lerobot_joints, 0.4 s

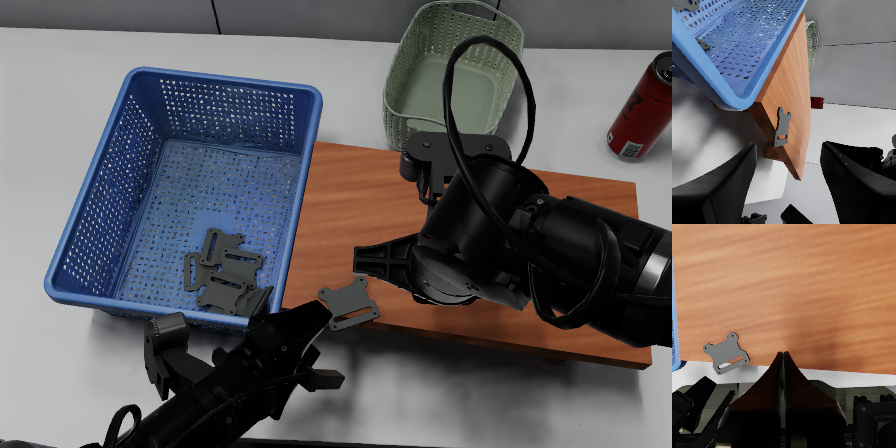R joints 54 93 -71 -16 65 62, 229 -66 183, 29 -1 -96, -2 -100 1, 0. L joints -72 89 -9 -39 -59 -80, 184 44 145, 71 -62 -33, 25 -21 95, 58. Camera -2 11 691, 48 2 -88, 5 -100 0
{"right_j1.pos": 54.2, "right_j2.pos": 92.6, "right_j3.pos": -71.4, "right_j4.pos": -16.1, "right_j5.pos": 65.3, "right_j6.pos": 62.3, "right_grip.pos": 0, "left_j1.pos": -71.9, "left_j2.pos": 88.9, "left_j3.pos": -9.1, "left_j4.pos": -39.3, "left_j5.pos": -59.1, "left_j6.pos": -79.8, "left_grip.pos": 58}

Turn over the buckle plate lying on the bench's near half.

{"right_j1.pos": 54.2, "right_j2.pos": 92.6, "right_j3.pos": -71.4, "right_j4.pos": -16.1, "right_j5.pos": 65.3, "right_j6.pos": 62.3, "right_grip.pos": 0, "left_j1.pos": -70.2, "left_j2.pos": 94.5, "left_j3.pos": -14.9, "left_j4.pos": -40.7, "left_j5.pos": -58.9, "left_j6.pos": -79.6, "left_grip.pos": 18}
